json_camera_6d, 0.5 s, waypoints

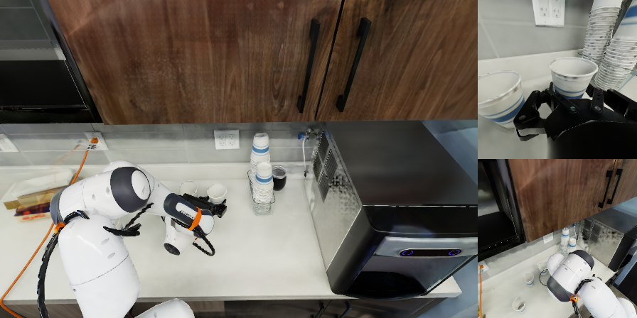R -97 182 1201, 42 -42 81, 90 28 -32, 76. Camera 1043, -1 -72 -69
{"arm": {"position": [-0.097, 0.182, 1.201], "rotation": [0.092, -0.865, -0.493, 0.904, 0.280, -0.324], "gripper": 0.076}}

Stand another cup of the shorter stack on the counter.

{"arm": {"position": [-0.079, 0.203, 1.210], "rotation": [0.113, -0.861, -0.496, 0.882, 0.317, -0.348], "gripper": 0.075}}
